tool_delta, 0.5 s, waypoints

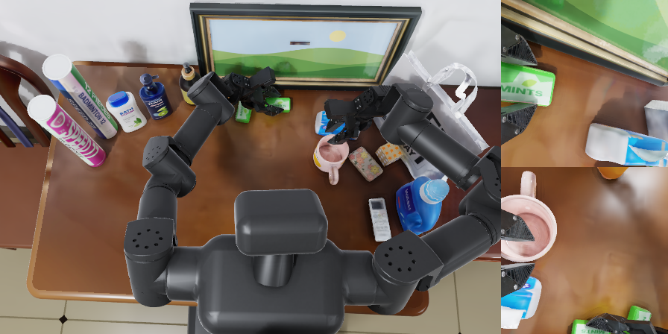R 242 1226 480, -36 93 -6, -17 0 99, 29. L 93 1328 628, 68 72 11, 16 1 -99, 50. Camera 1352, 0 96 29, 100 0 0

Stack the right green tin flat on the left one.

R459478467463504582501 L485499429503500497482
